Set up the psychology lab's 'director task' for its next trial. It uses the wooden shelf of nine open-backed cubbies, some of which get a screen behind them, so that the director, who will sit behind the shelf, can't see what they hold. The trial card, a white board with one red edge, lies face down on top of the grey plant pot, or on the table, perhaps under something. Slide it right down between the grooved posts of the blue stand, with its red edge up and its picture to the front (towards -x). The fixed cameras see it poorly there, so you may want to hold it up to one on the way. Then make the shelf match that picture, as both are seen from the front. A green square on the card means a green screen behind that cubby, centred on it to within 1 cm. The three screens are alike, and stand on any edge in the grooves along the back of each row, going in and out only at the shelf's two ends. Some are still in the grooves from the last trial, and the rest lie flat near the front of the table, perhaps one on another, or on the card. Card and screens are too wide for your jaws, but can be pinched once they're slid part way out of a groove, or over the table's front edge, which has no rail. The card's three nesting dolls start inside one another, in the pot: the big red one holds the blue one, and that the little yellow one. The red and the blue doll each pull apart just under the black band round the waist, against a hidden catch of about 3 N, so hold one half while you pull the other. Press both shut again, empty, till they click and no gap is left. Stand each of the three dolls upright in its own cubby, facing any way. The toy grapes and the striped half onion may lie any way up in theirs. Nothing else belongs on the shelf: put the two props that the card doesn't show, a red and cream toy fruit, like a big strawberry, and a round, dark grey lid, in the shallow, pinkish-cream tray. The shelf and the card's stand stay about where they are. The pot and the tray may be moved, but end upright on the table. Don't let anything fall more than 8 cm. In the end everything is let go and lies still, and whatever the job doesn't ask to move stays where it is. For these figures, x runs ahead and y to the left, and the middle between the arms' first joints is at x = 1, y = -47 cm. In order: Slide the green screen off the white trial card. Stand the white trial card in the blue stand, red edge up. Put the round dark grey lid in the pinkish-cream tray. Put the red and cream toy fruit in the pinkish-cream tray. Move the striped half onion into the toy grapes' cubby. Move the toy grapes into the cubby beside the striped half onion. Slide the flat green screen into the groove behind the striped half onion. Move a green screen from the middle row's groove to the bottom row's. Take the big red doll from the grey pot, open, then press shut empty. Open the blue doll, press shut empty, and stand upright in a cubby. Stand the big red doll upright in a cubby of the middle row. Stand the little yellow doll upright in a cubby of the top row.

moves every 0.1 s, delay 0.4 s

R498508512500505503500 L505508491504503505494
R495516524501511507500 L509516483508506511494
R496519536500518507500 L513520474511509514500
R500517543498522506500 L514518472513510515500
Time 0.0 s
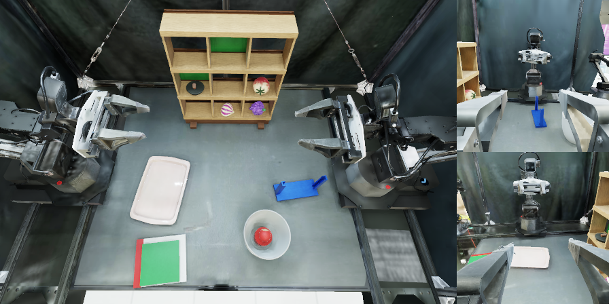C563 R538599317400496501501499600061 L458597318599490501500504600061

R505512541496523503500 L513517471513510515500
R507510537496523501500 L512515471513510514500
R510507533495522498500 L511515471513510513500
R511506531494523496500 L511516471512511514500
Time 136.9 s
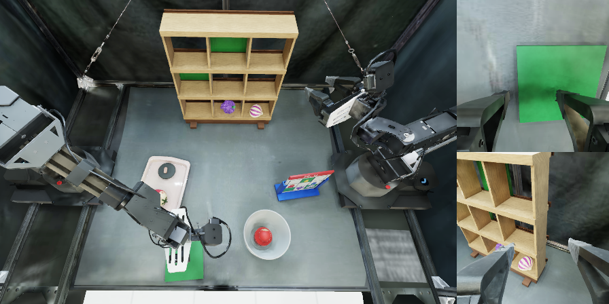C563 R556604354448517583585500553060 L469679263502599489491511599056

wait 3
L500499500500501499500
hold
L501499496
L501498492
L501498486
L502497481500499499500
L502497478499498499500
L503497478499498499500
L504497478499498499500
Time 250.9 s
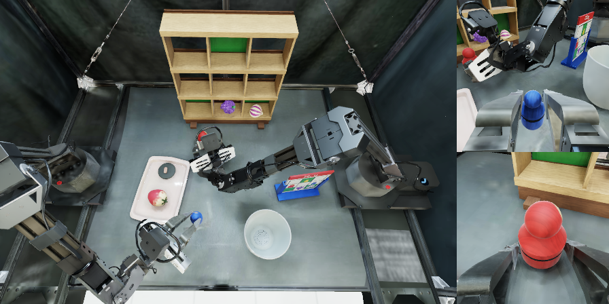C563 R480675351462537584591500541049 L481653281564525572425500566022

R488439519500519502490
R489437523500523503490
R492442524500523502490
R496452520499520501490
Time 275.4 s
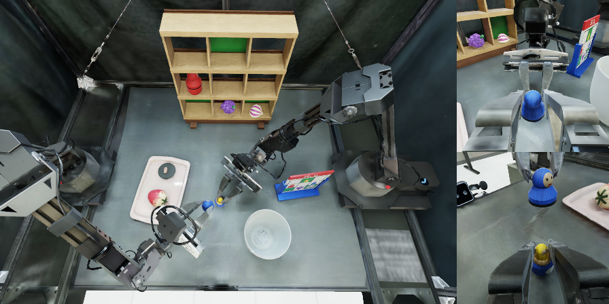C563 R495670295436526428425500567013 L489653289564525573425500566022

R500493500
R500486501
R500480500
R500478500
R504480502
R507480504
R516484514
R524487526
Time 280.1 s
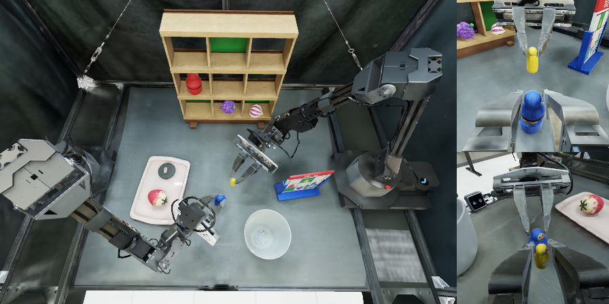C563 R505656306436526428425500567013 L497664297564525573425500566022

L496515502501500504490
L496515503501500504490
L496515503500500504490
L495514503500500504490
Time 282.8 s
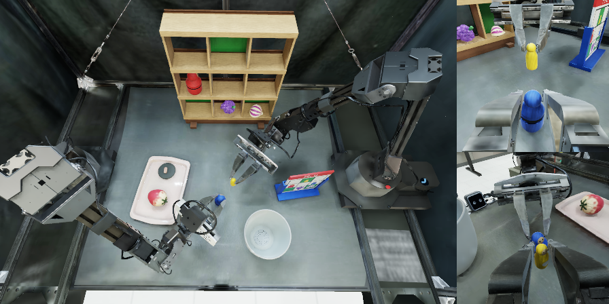C563 R505656306436526428425500567013 L498666297564523574425496566022

L493513502500499504490
L493513503500499504490
L493513502499499504490
L493513502499500504490
L493513502499500504490
L493513503500499504490
L493513503500499504490
L492513502500499504490
L494507501498500503490
L495501501497499502490
L496496500496499501490
L497490498496500499490
L497491498
L498492498
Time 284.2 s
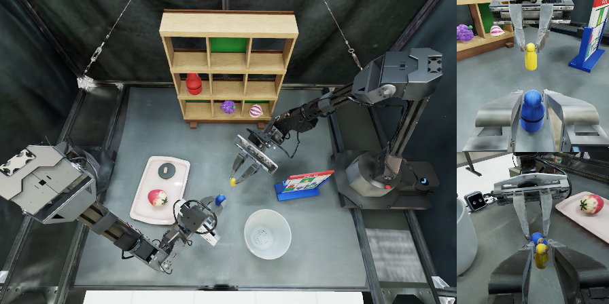C563 R505656306436526428425500567013 L498666297564523573425497566022

L497495499
L498496499
L497496499
L498496499
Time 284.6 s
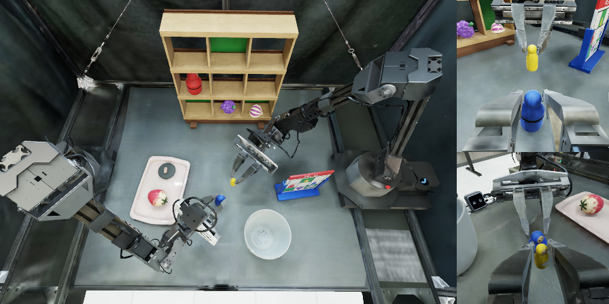C563 R505656306436526428425500567013 L498665297563526573424499565022

L497497498
L498499498
hold
hold
hold
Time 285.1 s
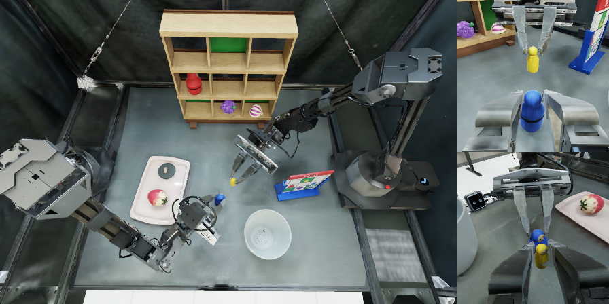C563 R505656306436526428425500567013 L498664297563526573424500566022

hold
R493491508501506498500
R486481517502513495500
R481472526503519494500
R480468528504521495500
R481468527504522495500
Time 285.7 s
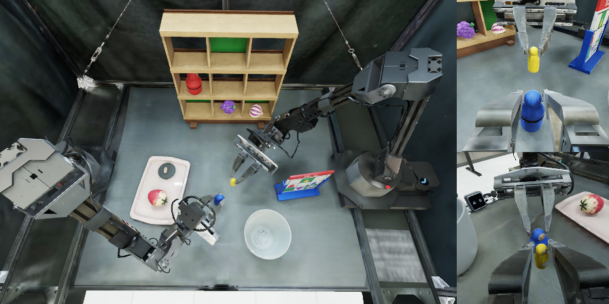C563 R505656306435527428426500567013 L497664297563526573425500566022

R482467525504522495500
R484467524504522496500
R485467524504522497500
R485465525504522498500
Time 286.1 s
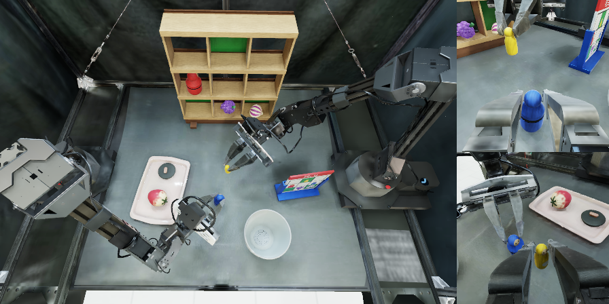C563 R499649316424535445443504582013 L497664297563526573425500566022

R486464525504522499500
R488464524504522500500
R489464524504523501500
R491465523503523501500
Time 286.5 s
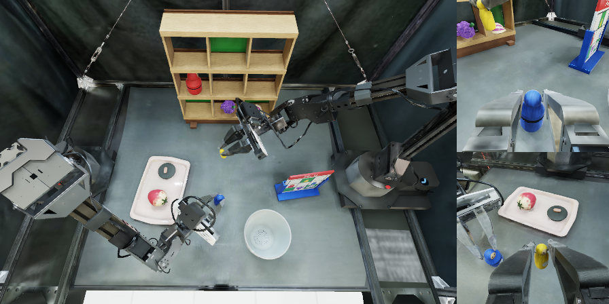C563 R496642324416542466465504593013 L497664297563526573425500566022

R493465523502523502500
R495464523503523503500
R497464522503523503500
R499465521503523504500
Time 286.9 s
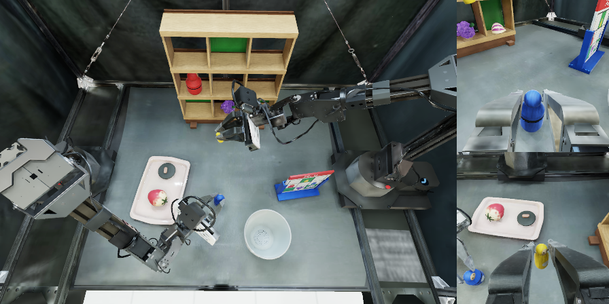C563 R493633334412547496496501600013 L497664297563526573425500566022

R500465521504523505500
R501464520505522505500
R503465519505522505500
R505466518505522506500
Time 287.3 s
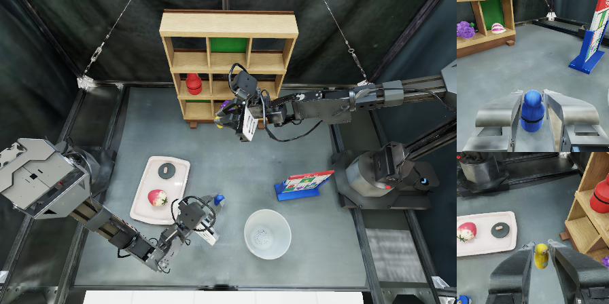C563 R493626343415548522525499597013 L497664297563526573425500566022

R507468517505522506500
R508470516505522505500
R508472515505522505500
R509474514505523506500
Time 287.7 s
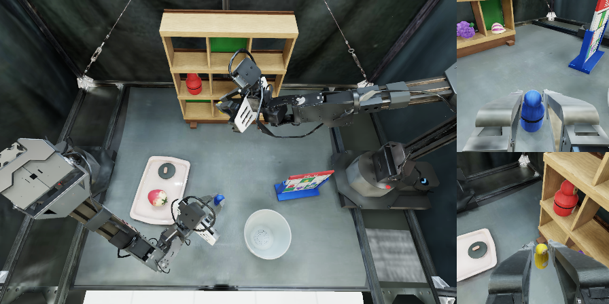C563 R495618351423544547551497586013 L497664297563526573425500566022

R510475513506523506500
R511475513507522506500
R512475513507522507500
R513474512507522508500
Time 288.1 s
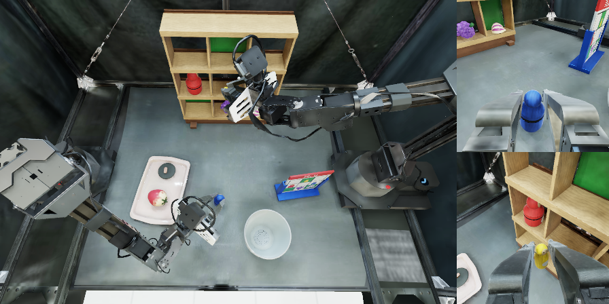C563 R499611357437538568572496569013 L497664297563526573425500566022

R513474511508522507500
R507478506506513505500
R502484502504506504500
R497488498503501503500
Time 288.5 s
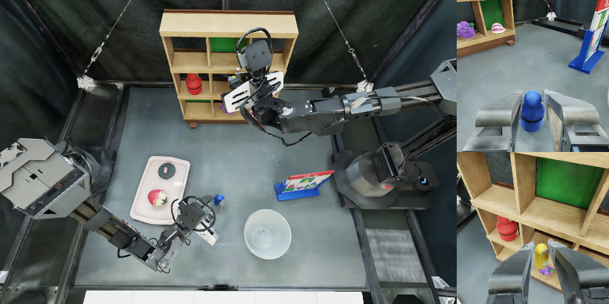C563 R505606362457532585589497546013 L497664297563526573425500566022

R496489498503500503500
R495489498503500503500
R496489497502500503500
R497492498
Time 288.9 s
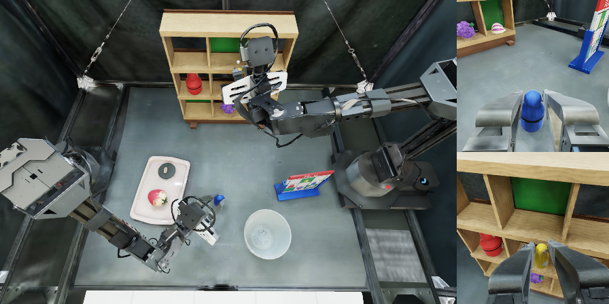C563 R508603365470527591595499532013 L497664297563526573425500566022

R498495498
R499497500
hold
hold
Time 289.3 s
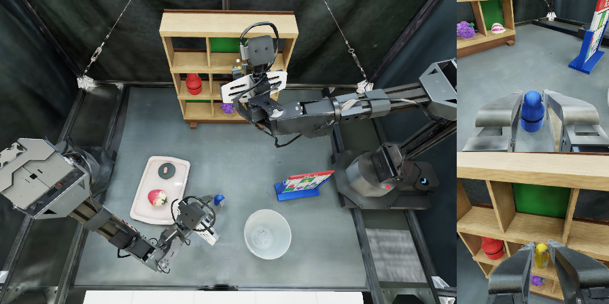C563 R508601365469525592595500532013 L497664297563526573425500566022

hold
hold
R498500506
R496501511
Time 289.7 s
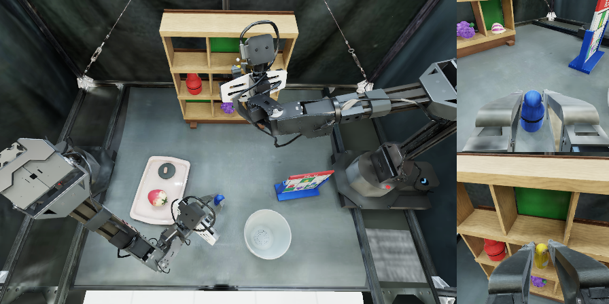C563 R507600364469524592595500532013 L497664297563526573425500566022

R494500519
R494501527
R494501532
R494501532
R496500523
R497500520
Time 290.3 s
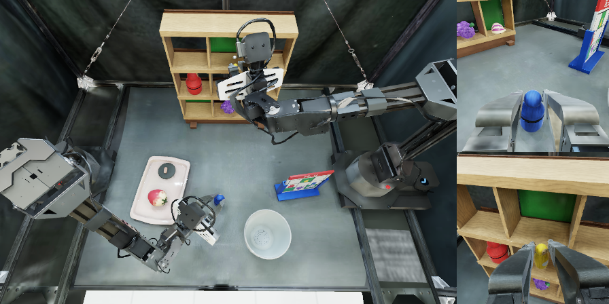C563 R505600367468524592595501532013 L497664297563526573425500566022

R496501517
R497501518
R500501514
R501501512
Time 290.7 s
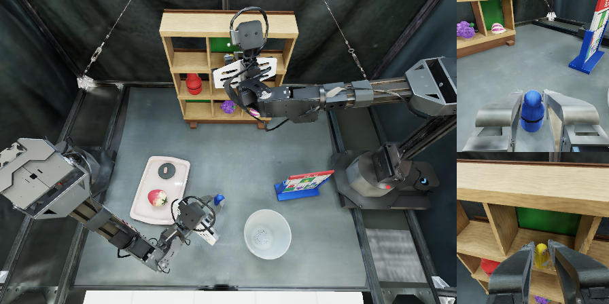C563 R503601375469524592595501532013 L497664297563526573425500566022

R500500511
R500502512
R501502511
R502504508
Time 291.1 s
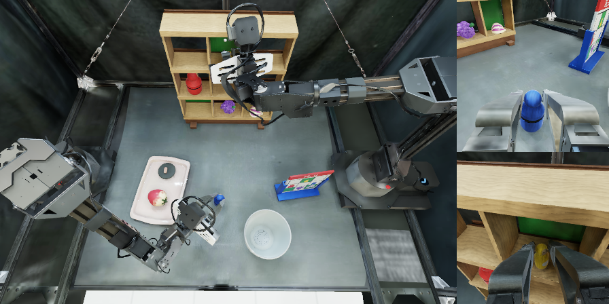C563 R501602379469524592595501532013 L497664297563526573425500566022

R502505506
R502506505
R503505505
R504504505
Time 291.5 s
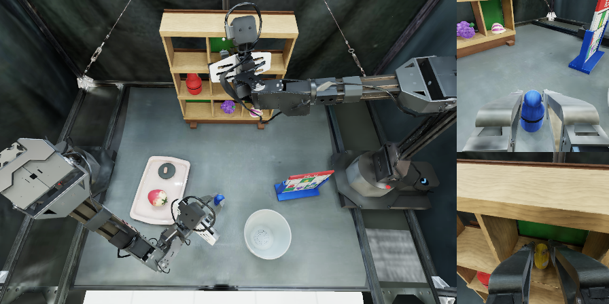C563 R500603381469524592595501532013 L497664297563526573425500566022

R504504504
R505504504
R504504504
R504504504
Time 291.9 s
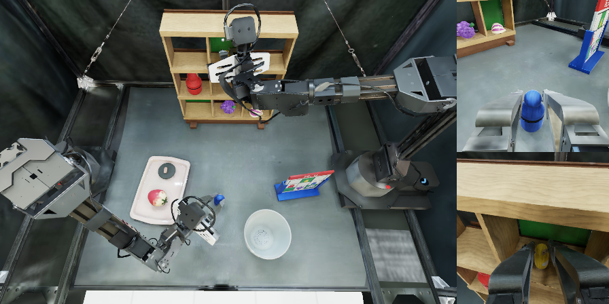C563 R500603382468524592595501533013 L497664297563526573425500566022

R504504504
R503502503
R502501501
R502500501
R502501501
R502501501
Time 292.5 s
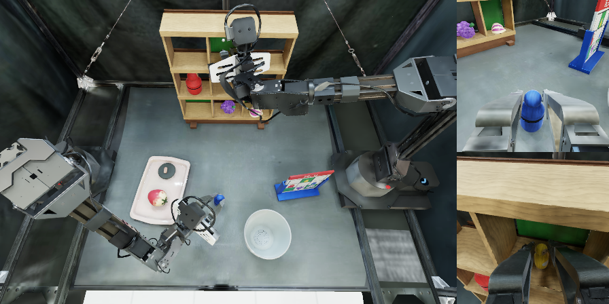C563 R500604382469524592595500532013 L497664297563526573425500566022

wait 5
R501500501500500500520
R501500501500500500520
R499499500501499500513
R498496498
R499496499
R499496498
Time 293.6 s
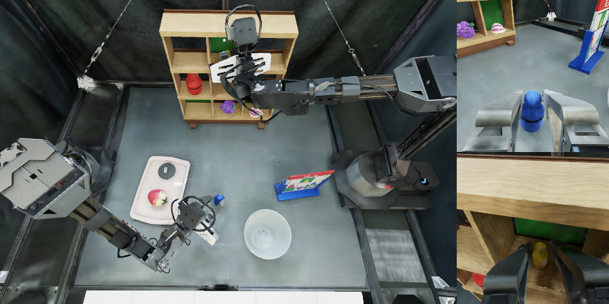C563 R501604383469525592595500532019 L497664297563526573425500566022

R499497499
R499497499
R499497499
R499498499
R499498499
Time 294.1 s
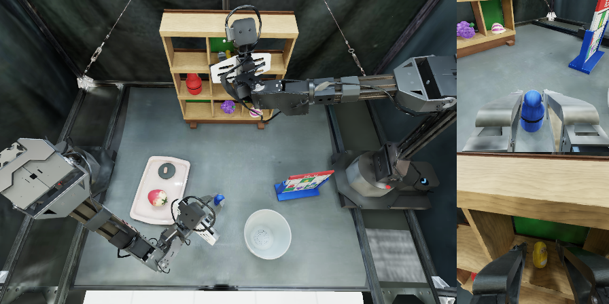C563 R501605383469525592595500532031 L497664297563526573425500566022

R499498499
hold
hold
hold
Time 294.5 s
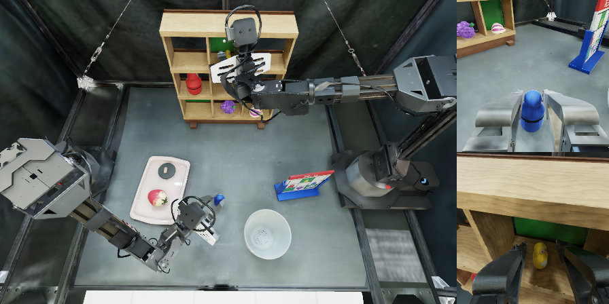C563 R501604383469524592595500532031 L497664297563526573425500566022

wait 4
R502498491 L501500500
R505498481
R509499472 L502485502
R510502467 L502472503501499500490
R510502465 L509467514501495499490
R509503465 L515473526501492499490
R510503466 L521476534501490499490
R507505477 L516483527501492499490
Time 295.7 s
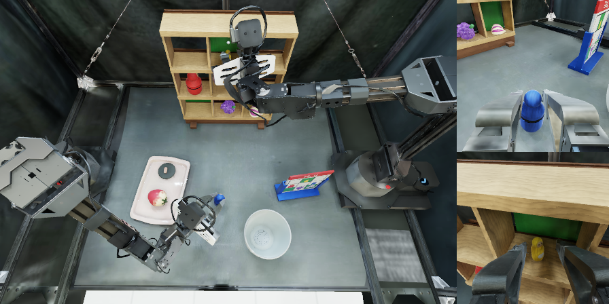C563 R503602378469523592595501532031 L497662297564526573425500566022

R515504482500499499507 L516483526501492499490
R524504483500498499507 L517483527501492499490
R530504481500497498505 L521482533501490499490
R521505484500497498500 L516487528501491499490
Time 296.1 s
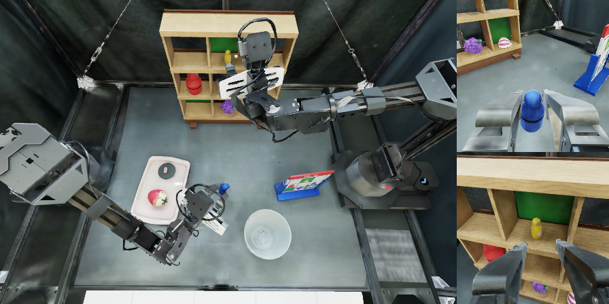C563 R506601367468523592595501532031 L502654304558525578420499560022

R524507487500496498509 L515489529502492500490
R530507490501496498509 L516488529502492500490
R535507488501495499505 L519486535502491500490
R525507490501495498500 L514491529501492500490
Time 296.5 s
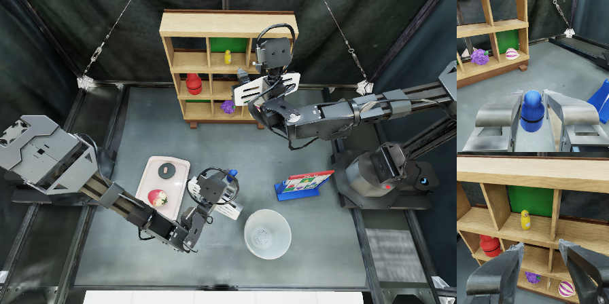C563 R514599361466523591594501534038 L507647313551523583415500552022

R526509491502495498509 L513490530501492500490
R529511491502495497509 L515488531502492500490
R534510490502494498506 L517485536502492500490
R524509492502496498500 L512489530501493500490
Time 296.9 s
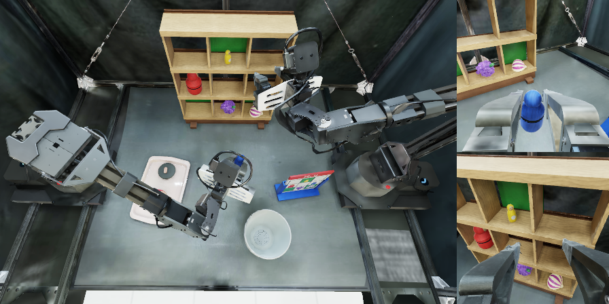C563 R525599358462523590592502538046 L512642322543522588410499544022

R525511493502495497506 L512488531501493499490
R529513493503495497506 L513487531502493499490
R534514493503494497500 L514485537502492499490
R524513494503495496500 L510489531502494500490
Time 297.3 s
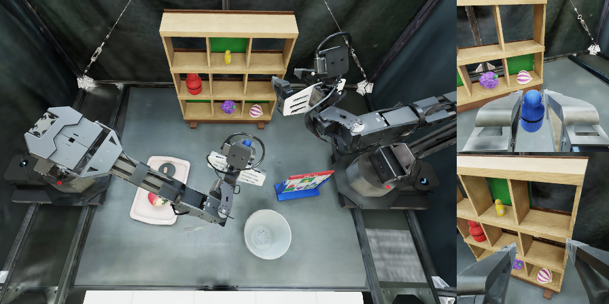C563 R537599356457521588590503543055 L517638332535521591407499536022

R519513495503495496500 L509487532502494500490
R517513497503496496500 L511486530501494499490
R516513497503496496500 L510485532501494499490
R513512496503497496500 L508487531501494499490
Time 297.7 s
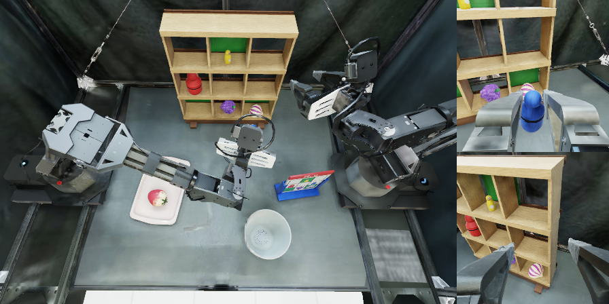C563 R548600355452519586588505548060 L520633342528519594404500528022

R507511496503497496500 L505492521501496499490
R501510497503498495500 L505494516501497500490
R497510498503499494500 L505494513501498500490
R496509498502500495500 L505493515
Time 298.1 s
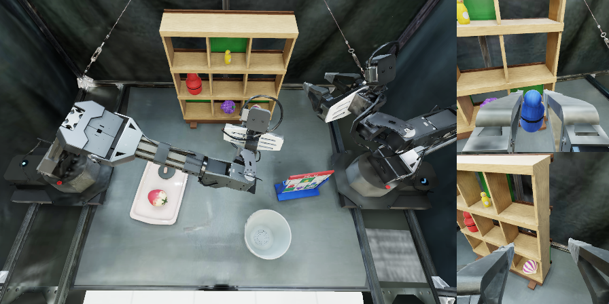C563 R556601354448517584585505552060 L523628352521518596402500522022

R495509498502500495500 L503495516501497500490
R495509497502499495500 L503496514
R496507498502499496500 L504496512
R497505498501499497500 L504495511501499500490
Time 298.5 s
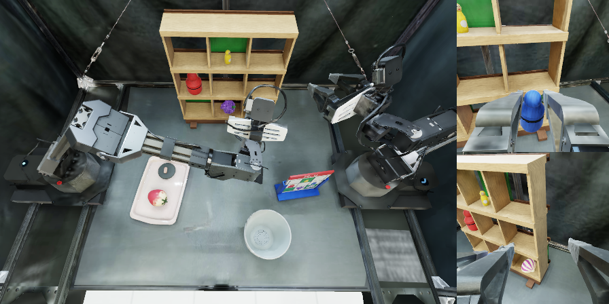C563 R558601354447517583585506553060 L524626357518518597402501518022

R498503499 L503496512501498500490
L503497510
L502498508
L502498505
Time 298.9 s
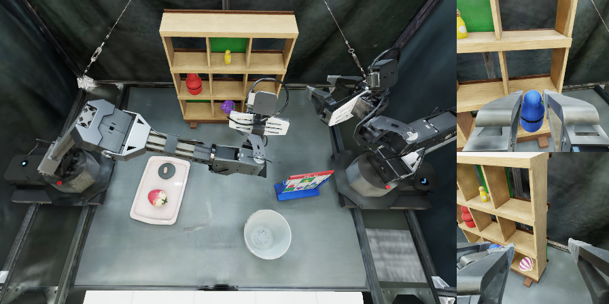C563 R557603354447517583585502553060 L525625360516517597401501516022

L502498505
L501499505
L501498504
L501499503
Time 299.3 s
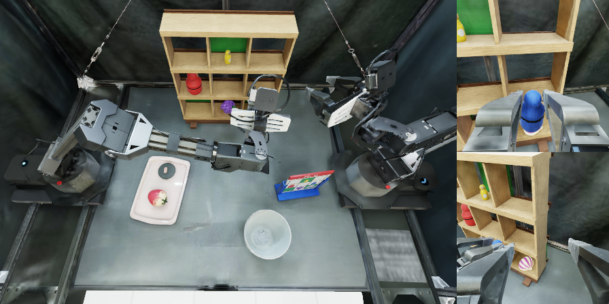C563 R557603354447517583584501554060 L525624362515517597401501515022

hold
hold
hold
L502500505
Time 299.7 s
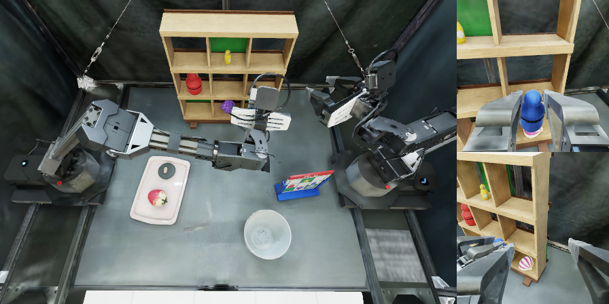C563 R557603354447517583584501554060 L525624363514517598401500514022

L504500509
L504500518
L504500523
L504500527
L504500528
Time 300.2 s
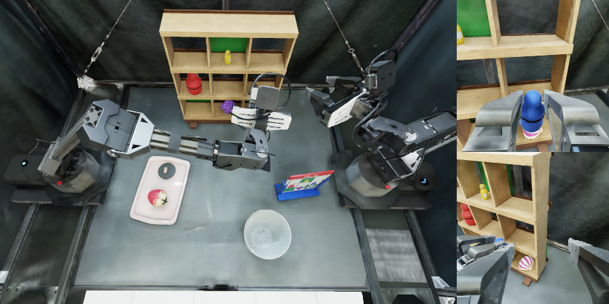C563 R557603354447518583584501554060 L526624363515516598401500515022

L503500520
L503500516
L503500513
L503500513
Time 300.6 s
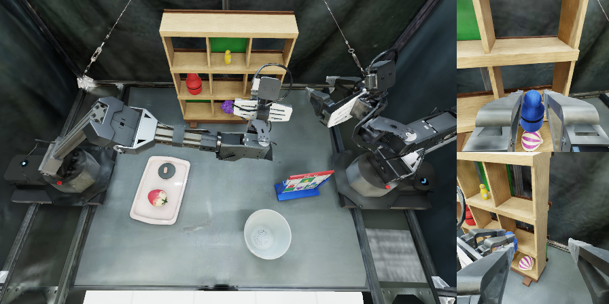C563 R557603354447518583584501554060 L527624371514517598401500515022

L502500514
L501500511
L502500509
L502500506
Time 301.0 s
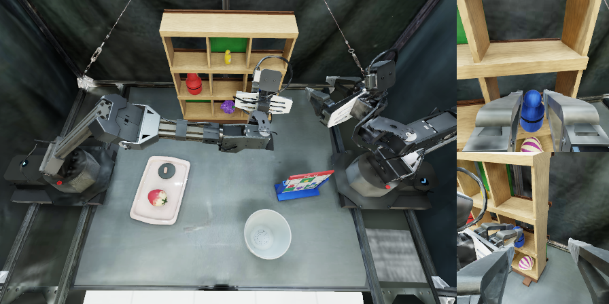C563 R557603354447518583584501554060 L528625377514517598401500515022

L502502505
L501505503
L500506502
L500504501
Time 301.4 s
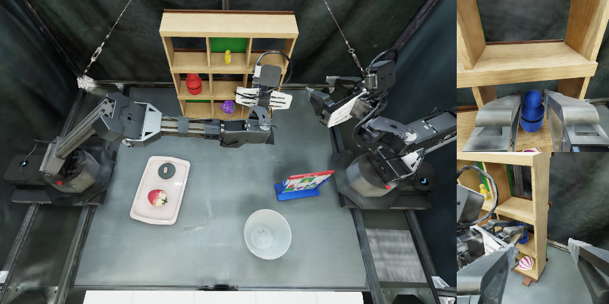C563 R557603354447518583584501554060 L528625381514517598401500515022

L500502500
hold
hold
L499502500
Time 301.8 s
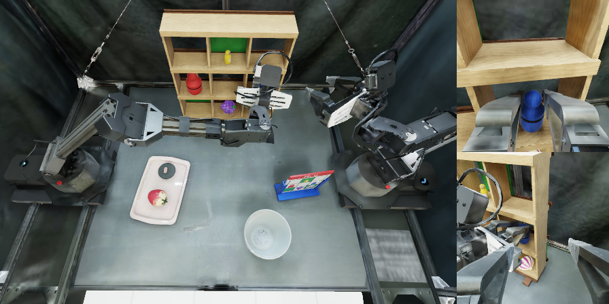C563 R557603354447518583584501554060 L529626382515517598401500515022

L499502500
hold
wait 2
L500500500500500500520
L500499500500500500520
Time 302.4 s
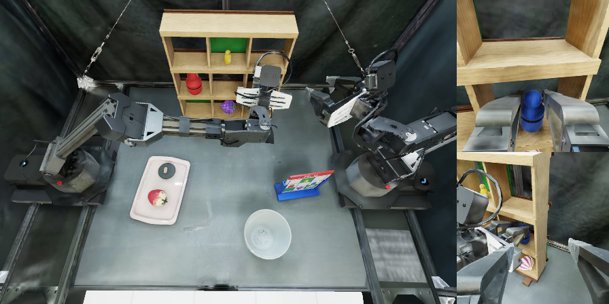C563 R557603354447518583584501554060 L529626382515517598401501515022

L500499500500500500516
hold
hold
hold
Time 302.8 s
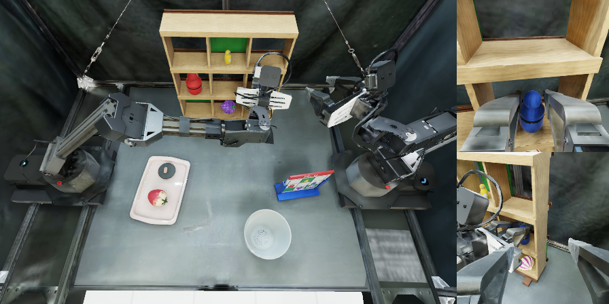C563 R557603354447518583584501554060 L529627382515516598401500515031

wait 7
L499500491
L498498481
L496498471
L496493460
L494490455
L492487455
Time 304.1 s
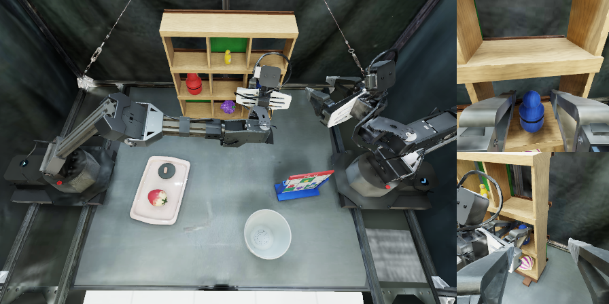C563 R557603354447518583584501554060 L528627382514517598401500514040

L492489461
L482484471499502499508
L472480480499503499508
L465476485499503500505
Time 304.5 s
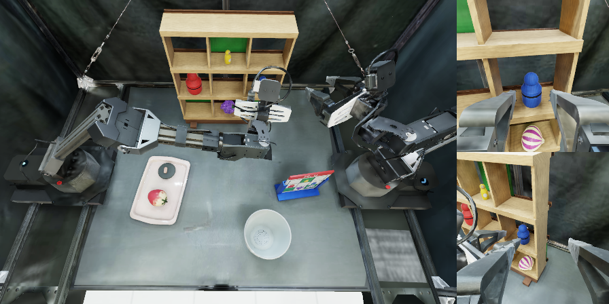C563 R557603354447518583584501554060 L527627370514517598401499514040

L463478488499504501500
L462481489499505501500
L461482489499505501500
L473487492500504500500
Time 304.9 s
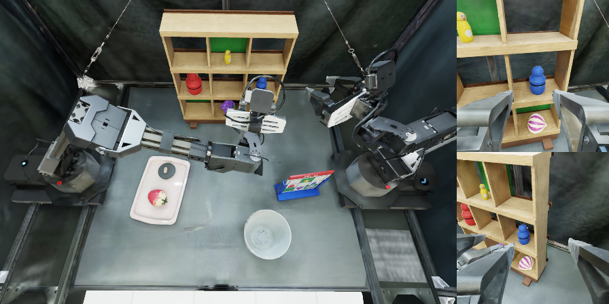C563 R557603354447518583584501554060 L521623360516517597401499517047

L473490493500504501508
L468491494500505501508
L462488491499506501505
L473490493500504500500
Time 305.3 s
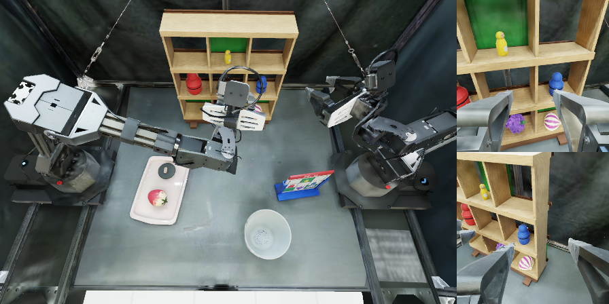C563 R557603354447518583584501554060 L508616357520519596402499521047

L472494494500504501500
L467495494500505501500
L462493493500506501500
L473496494501505501500
